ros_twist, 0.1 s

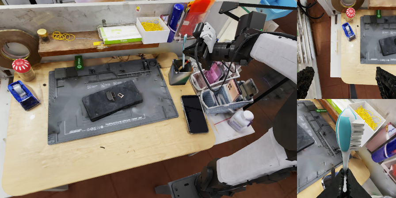R 409 -293 176, 64 57 -52, 75 -60 28, 6. L 274 285 327, 50 2 -87, -1 -100 -2, 94. Camera 53 2 565, 45 -25 -86, -27 -95 13

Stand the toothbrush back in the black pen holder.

right_twist: {linear: {x: 0.007, y: -0.005, z: -0.002}, angular: {x: -0.01, y: -0.03, z: 0.01}}
right_gripper: {position: 0.000}
left_twist: {linear: {x: 0.000, y: 0.000, z: 0.000}, angular: {x: 0.00, y: 0.00, z: 0.00}}
left_gripper: {position: 0.094}
